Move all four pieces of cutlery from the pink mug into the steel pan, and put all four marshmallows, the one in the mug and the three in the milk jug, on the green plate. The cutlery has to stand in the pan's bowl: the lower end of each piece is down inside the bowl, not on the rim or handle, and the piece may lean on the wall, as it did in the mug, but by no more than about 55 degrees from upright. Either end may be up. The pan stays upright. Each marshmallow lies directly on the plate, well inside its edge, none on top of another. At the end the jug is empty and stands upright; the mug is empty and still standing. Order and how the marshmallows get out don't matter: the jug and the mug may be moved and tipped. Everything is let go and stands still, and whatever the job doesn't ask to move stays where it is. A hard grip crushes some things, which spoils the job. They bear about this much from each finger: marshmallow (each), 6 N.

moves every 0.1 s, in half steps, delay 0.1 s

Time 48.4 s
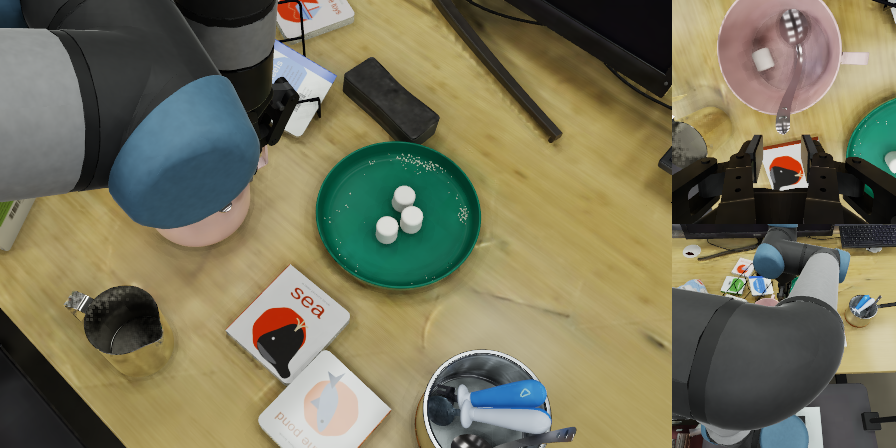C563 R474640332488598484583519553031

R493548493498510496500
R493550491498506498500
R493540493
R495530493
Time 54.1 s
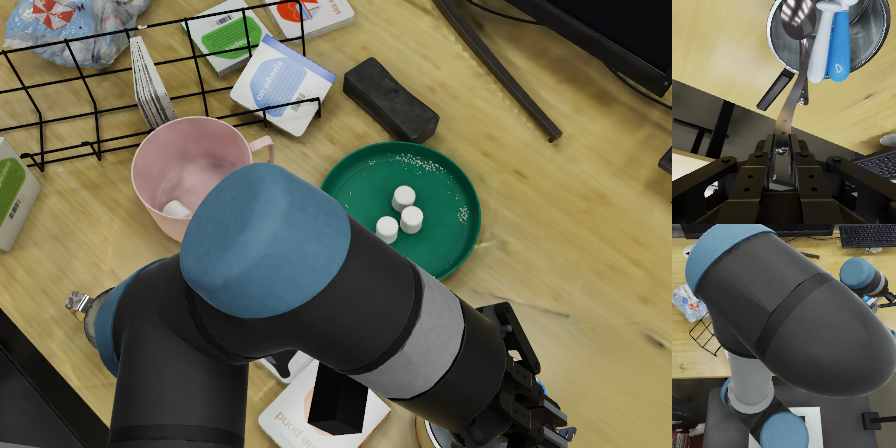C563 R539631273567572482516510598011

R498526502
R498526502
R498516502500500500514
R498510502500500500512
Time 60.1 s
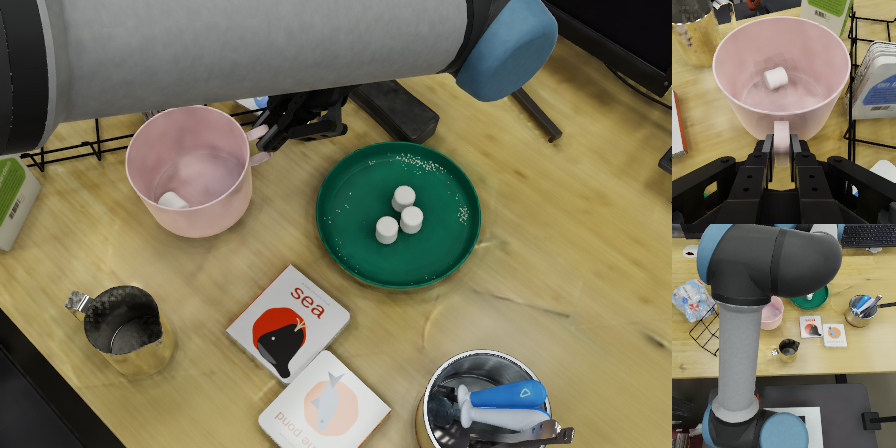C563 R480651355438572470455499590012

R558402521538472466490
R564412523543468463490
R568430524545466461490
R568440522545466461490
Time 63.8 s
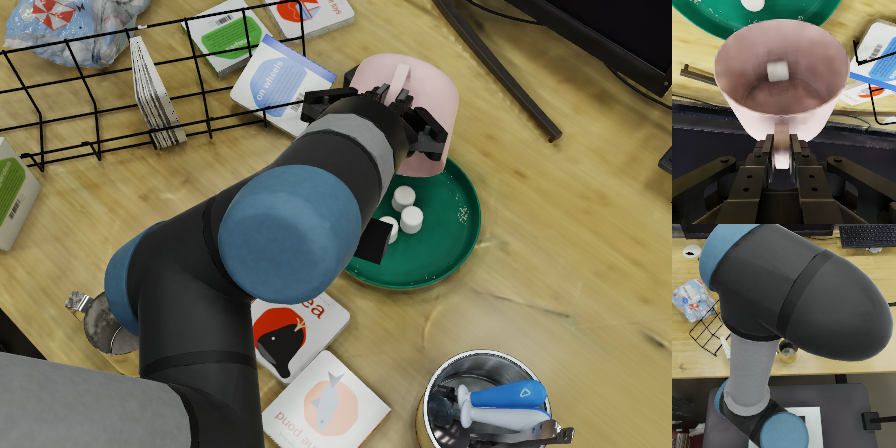C563 R512633350528554579406500533012

R494510481519500494490
R494508481517500494490
R494510479519500494490
R492508479517500494490
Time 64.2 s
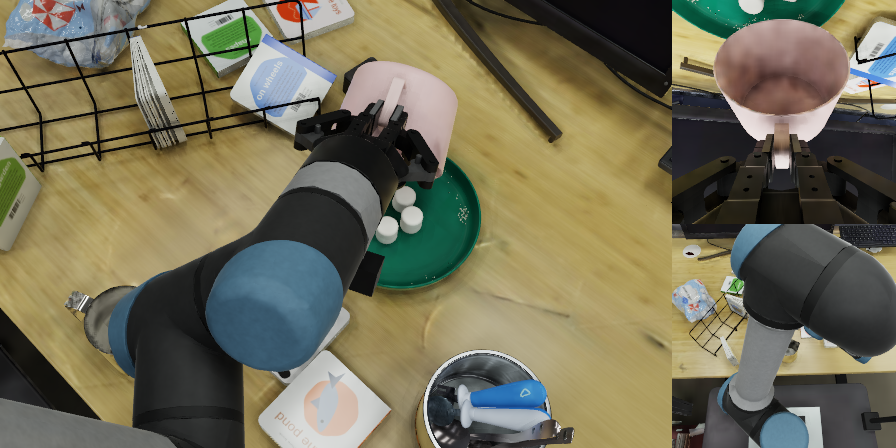C563 R511634346530543585406500533012

R492508481519500494490
R495504487510500497490
R498504496
hold
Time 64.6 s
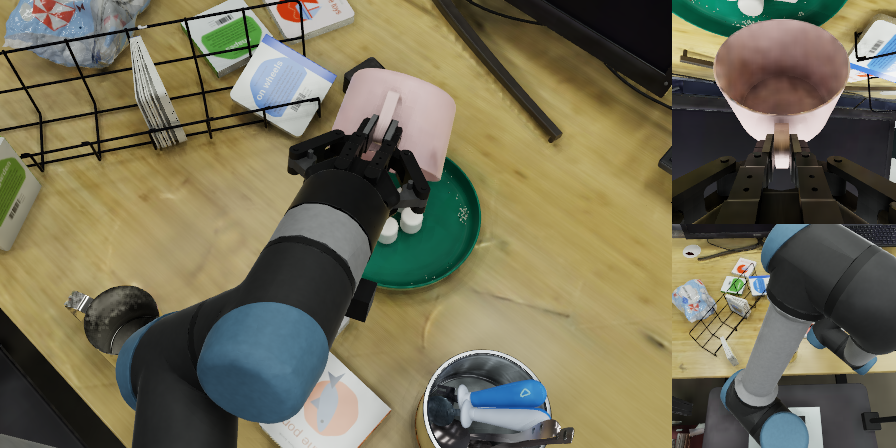C563 R510635344531536588406500533012

hold
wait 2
R500484500491502509490
R498472500482506516490
R492462503467510528490
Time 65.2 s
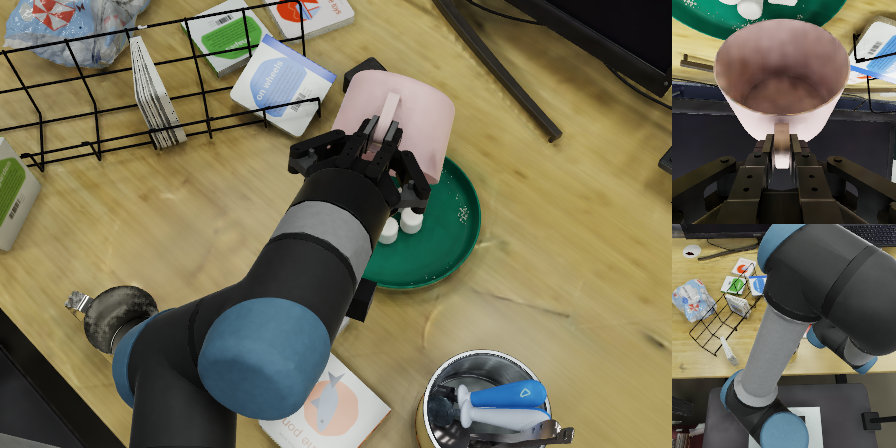C563 R510634344530542586406497535012

R485466506460514536490
R475476509453516541490
R468490512451516543490
R462502514449516544490
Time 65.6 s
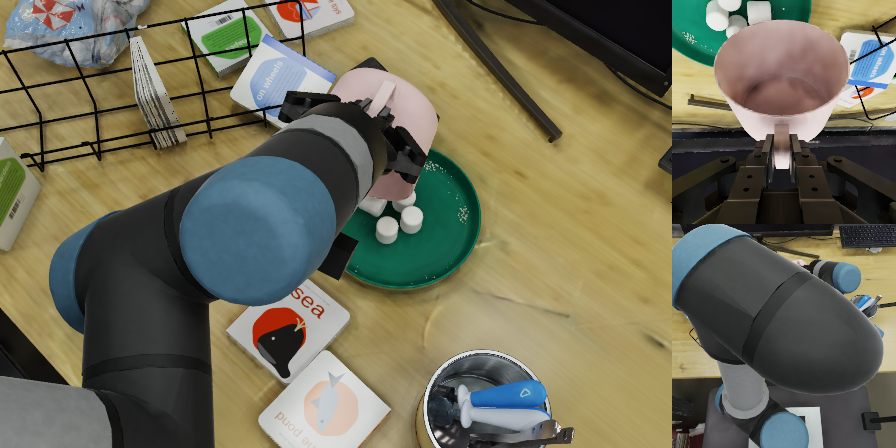C563 R507630345525567570411486544012

R462504516449516544490
R460508516449518544490
R460508516449518544490
R460508516448518546490
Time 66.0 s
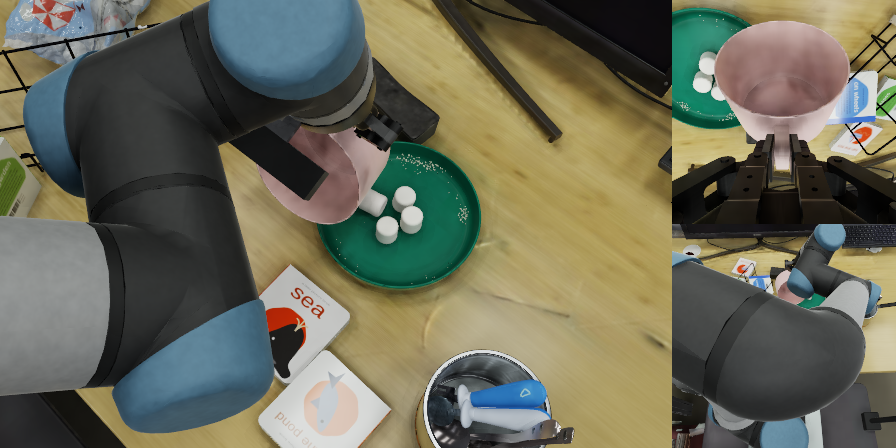C563 R499632348505592538424479561012

R460508516448516546490
R460510516448516546490
R458510515446516546490
R458510515446518546490
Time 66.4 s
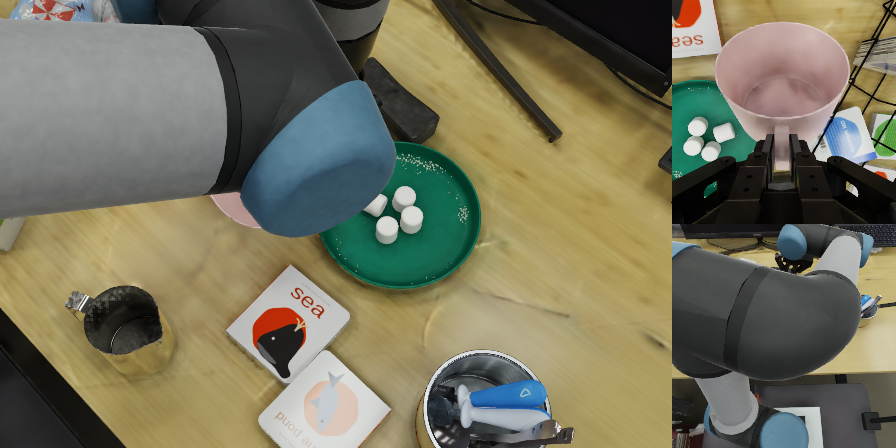C563 R491634350479597507437481575012

R460508516446518546490
R460510516448518546490
R462512516451516545490
R464528514455514539490
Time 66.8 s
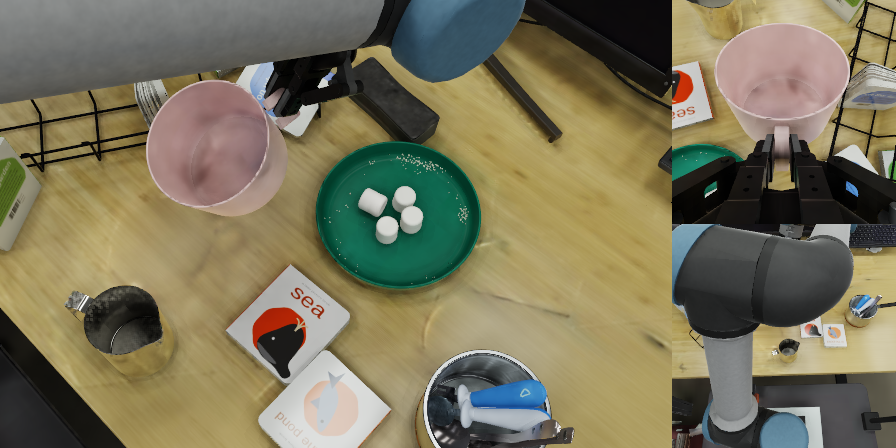C563 R484636353450584480451491587012

R468542512460512536490
R481550508475508521490
R491546505489504511490
R498534502
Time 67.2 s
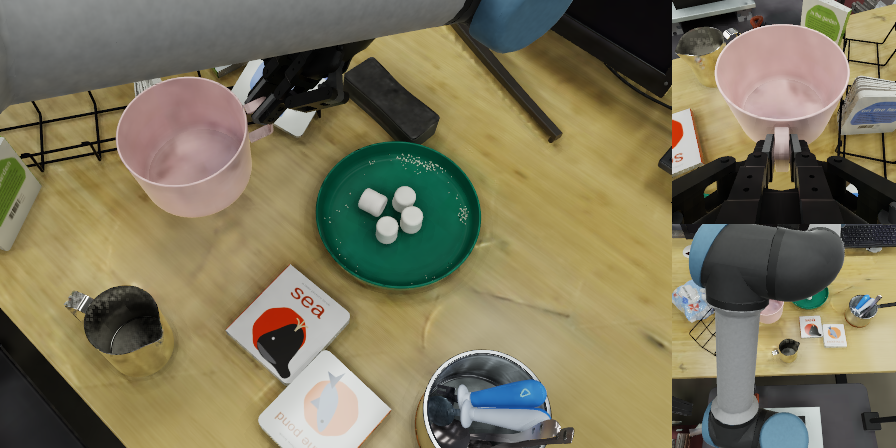C563 R480643354437571470456500590012

R498526502
R498514502500500500520
R498508500500500500520
R498502500498500502520
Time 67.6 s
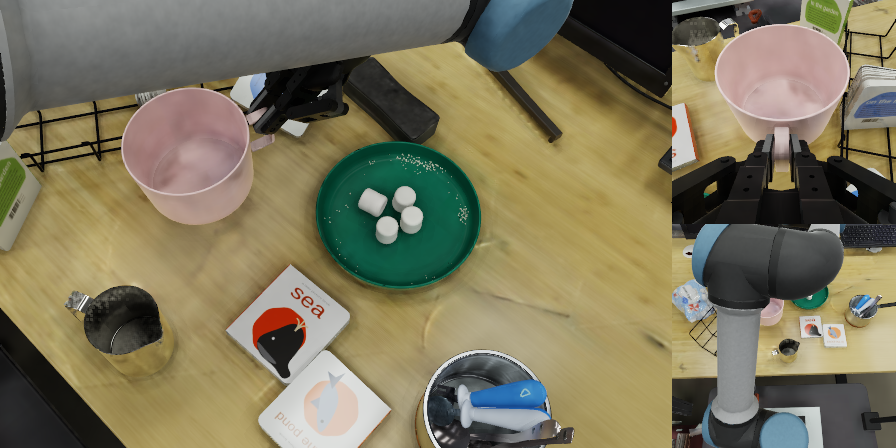C563 R480646354437571470457500590019

R498502500498500502512
hold
hold
hold
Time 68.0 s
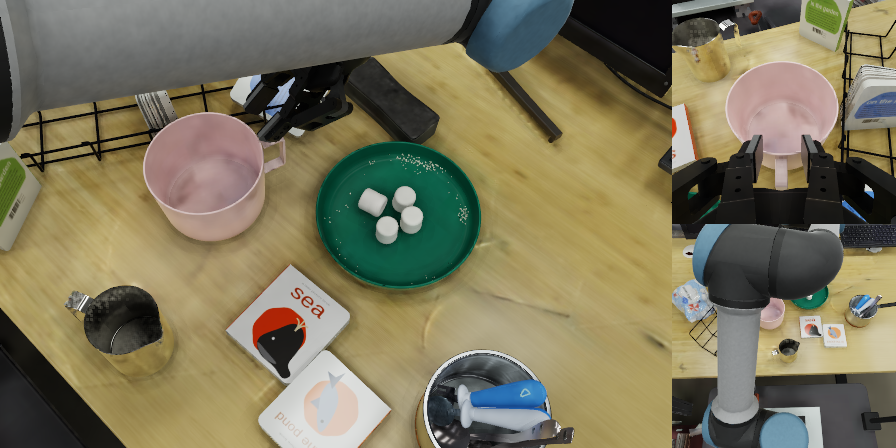C563 R480646354436570469457500590031

hold
R513482506502500498500
R529464511503498494500
R561450515512494481500
R583448514520490468500
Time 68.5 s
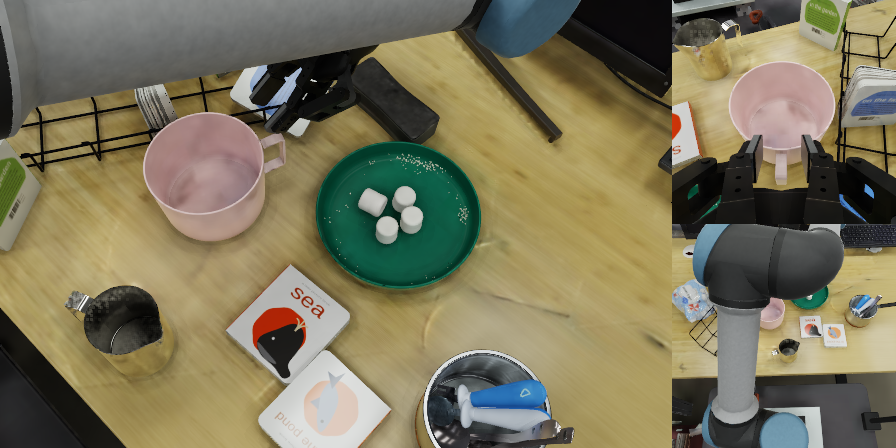C563 R484642356439573470455500590031

R606452510530484453500
R614452509532482445500
R610456509532482445500
R604456508530484449500
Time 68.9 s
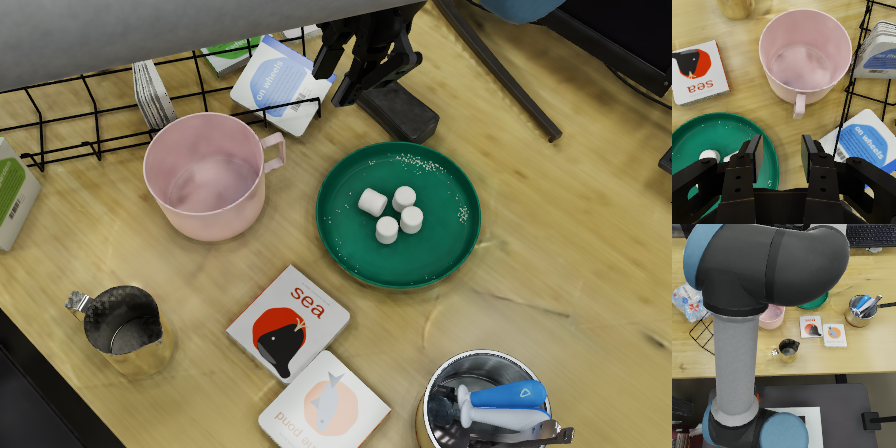C563 R503634358468593481446498584031

R578466505523488460500
R560472503518492470500
R530484499510496485500
R514490498505498494500
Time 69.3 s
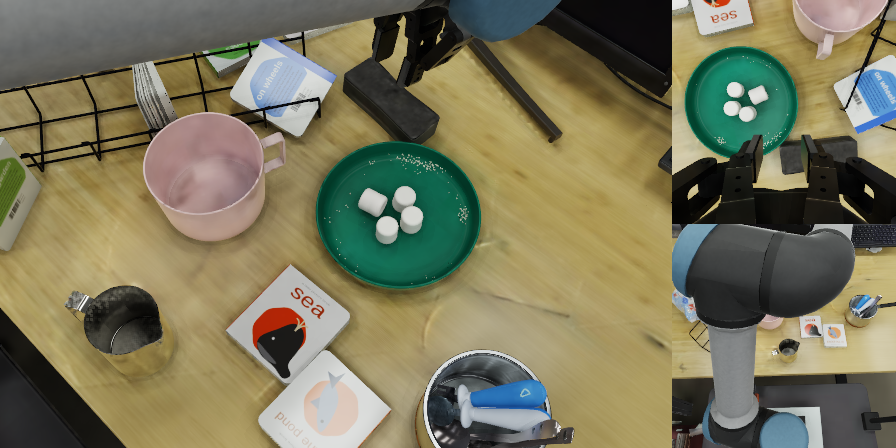C563 R515630359489599492441500581031

R502496496
R500496498
R502496498
R502496498
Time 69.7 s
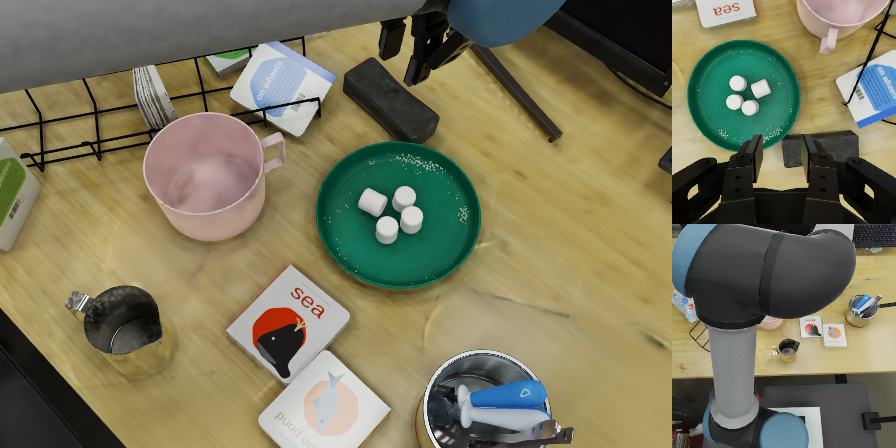C563 R515629359488599492440500580031

hold
hold
hold
hold
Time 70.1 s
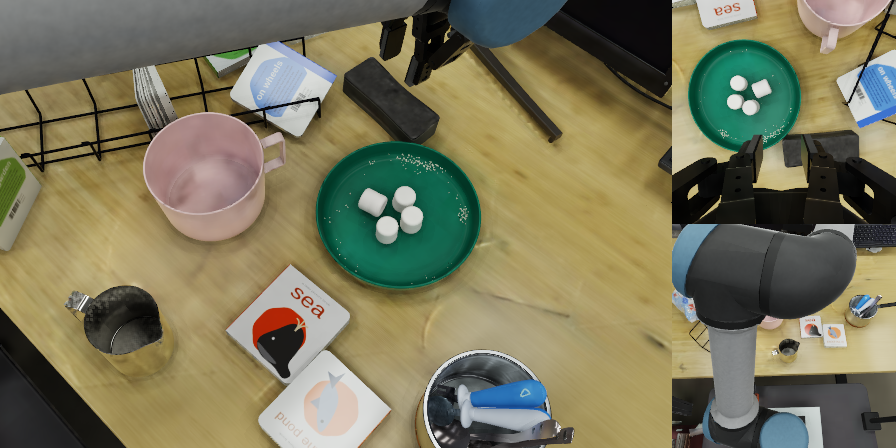C563 R515629359488599492441500580031

hold
hold
hold
hold
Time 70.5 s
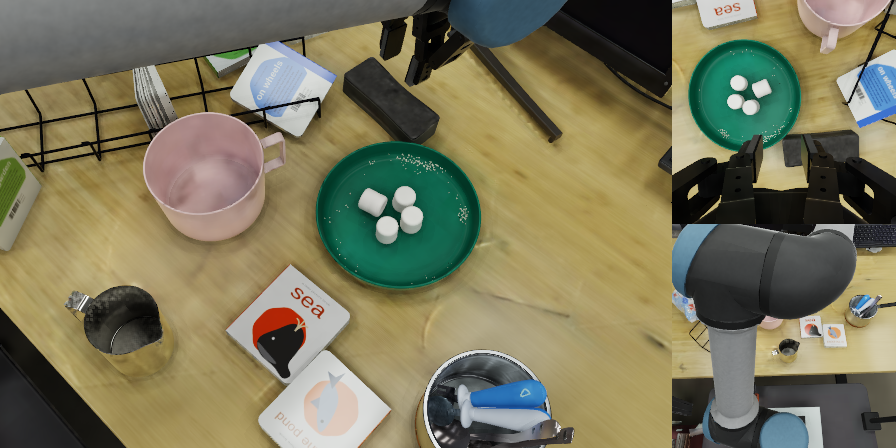C563 R515629359488599492441500580031

hold
hold
hold
hold
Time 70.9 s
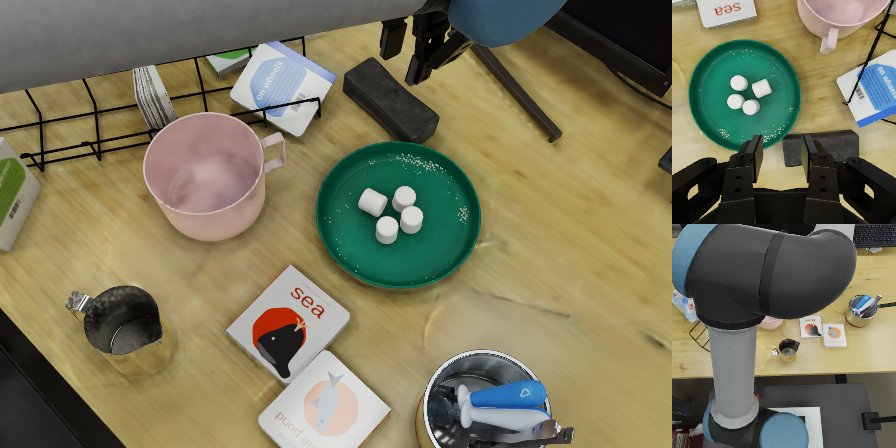C563 R515629359488599492441500580031

done
